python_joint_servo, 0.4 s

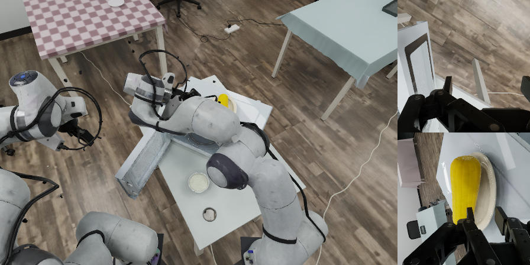R joints 38 41 14 -66 -54 65 36, 552 22 317, 14 -85 -51, -10 50 -86, 33. L joints -15 -43 38 -138 23 105 35, 333 475 350, 7 -4 -100, 42 91 0, 88. Camera -135 28 1129, 56 1 -83, 4 -100 2
right.servo_j([0.668, 0.708, 0.240, -1.147, -0.938, 1.139, 0.628])
right.gripper.move(0.033)
left.servo_j([-0.255, -0.758, 0.665, -2.415, 0.397, 1.832, 0.610])
left.gripper.move(0.088)

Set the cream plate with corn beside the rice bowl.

right.servo_j([0.661, 0.789, 0.248, -0.970, -0.854, 1.087, 0.653])
